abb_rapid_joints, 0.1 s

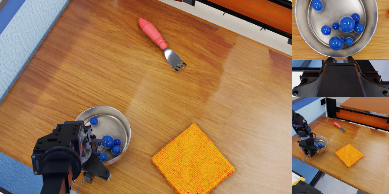R joints 30 -4 46 -1 48 26, 184 107 46, -4 -2 -100, 3 -100 2, 23. Camera 58 -77 779, 37 20 -91, 47 -88 0
MoveAbsJ [30.0,-3.7,46.4,-0.6,48.3,25.6], vmax, fine, tool0;
g_MoveTo 23.4;

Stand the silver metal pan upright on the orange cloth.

MoveAbsJ [29.9,-6.1,45.6,-0.1,49.6,24.6], vmax, fine, tool0;
g_MoveTo 0.0;
